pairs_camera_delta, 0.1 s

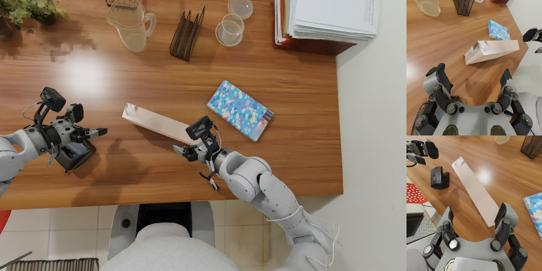R -55 4 705, -72 -43 55, 69 -56 46, 100. L -332 -49 686, 63 -41 66, 75 52 -40, 111. Camera 921, 16 -9 -98

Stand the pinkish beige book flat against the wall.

R: position x=-17 y=-16 z=-1 rotation rx=+2.7 ry=+4.0 rz=-8.1 grip=-1 | L: position x=-2 y=+4 z=+0 rotation rx=-0.9 ry=-0.4 rz=-0.6 grip=-1
